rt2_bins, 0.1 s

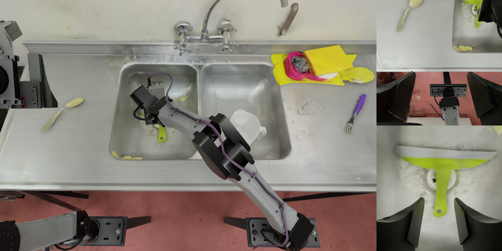R 418 120 78, 52 12 -85, 15 -99 -5, 49. L 276 338 469, 46 0 -89, 1 -100 0, 87. Camera 55 -5 870, 38 0 -92, 1 -100 0

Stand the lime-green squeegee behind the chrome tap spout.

0 128 127 124 128 128 128 113 128 128 128 128 128 128 0
